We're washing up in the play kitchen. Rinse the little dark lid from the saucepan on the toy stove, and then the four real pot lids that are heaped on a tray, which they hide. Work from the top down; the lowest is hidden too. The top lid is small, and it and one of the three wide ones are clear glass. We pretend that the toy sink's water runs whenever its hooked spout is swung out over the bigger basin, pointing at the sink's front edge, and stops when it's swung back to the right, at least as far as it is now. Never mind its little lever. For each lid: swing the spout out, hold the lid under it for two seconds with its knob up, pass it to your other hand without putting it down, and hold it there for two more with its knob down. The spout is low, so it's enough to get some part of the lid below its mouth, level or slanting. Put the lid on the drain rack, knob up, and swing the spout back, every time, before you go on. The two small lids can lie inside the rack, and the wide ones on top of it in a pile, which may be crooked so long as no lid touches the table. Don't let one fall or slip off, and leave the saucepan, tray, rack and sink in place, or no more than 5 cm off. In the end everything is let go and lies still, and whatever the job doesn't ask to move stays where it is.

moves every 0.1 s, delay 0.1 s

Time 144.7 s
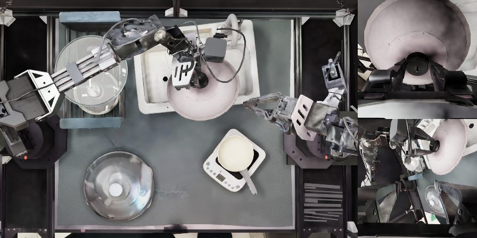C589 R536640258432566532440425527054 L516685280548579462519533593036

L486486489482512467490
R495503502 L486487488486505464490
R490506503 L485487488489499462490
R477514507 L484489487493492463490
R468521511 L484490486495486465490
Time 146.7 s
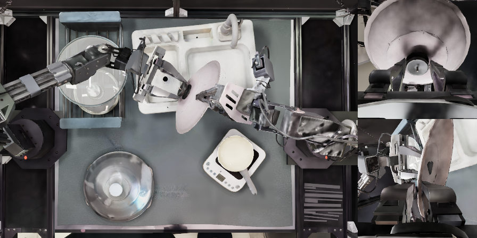C589 R511659265433567532439426527005 L504674272592505460539507592036

R500496501
R500495501
R500496501
R500497501
R500496502
R500497501
R500497501
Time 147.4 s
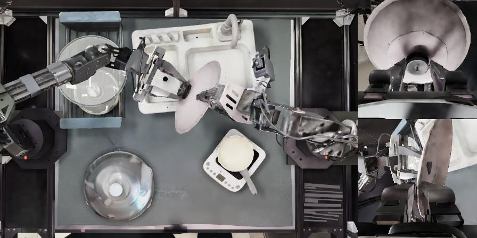C589 R511659266433567532439426527004 L504674272592505460539508592036

R500497501
R499498501
hold
R499498501
R500499501
R500498501
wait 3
R500497501
R500498501
hold
L500501499501500500520
L500501500501500500520
R500498500 L500500500500500500518
R499504497
R499504497
R499503497
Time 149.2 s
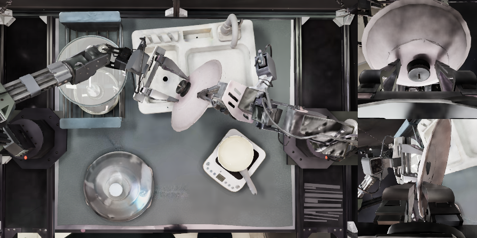C589 R511658267432566533440425528003 L504675272592506460539507592055

R499504497
R500504498
R499504498
R499503498 L498499502
R499503498 L495499504
R500501498 L484499513
R500501498 L473498521
R500501498499496498498 L460495532
R502503498499494497498 L452492537
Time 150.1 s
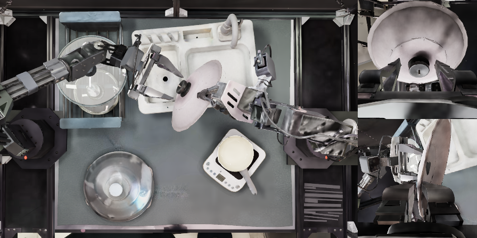C589 R511659266433567532439425527003 L499675274591506459540508591055

R505505500497488493498 L453493534
R509508503496483489498 L458494529
R512508503495476485498 L472495518
R513506502494472483498 L482496510
R515503500495470480498 L491496504
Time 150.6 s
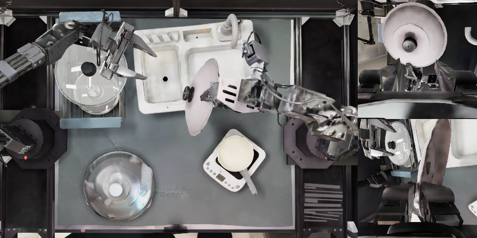C589 R514662265439578512422438507003 L484674286591506460540507592055

R516501499497469479498 L494496503
R517502498500468478498 L495497503
R518503499503468478498 L496496503
R519505500506468478498 L496496503
R519507501509468478498 L496496503
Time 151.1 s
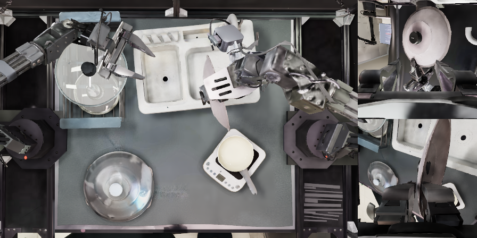C589 R521665265469594491413467463003 L483674286591506459540507591055

R519511499512468479498 L497498502
R519514499514468480498 L499499501
R520517499517469482498
R520519501520470483498
R522526501523470484498
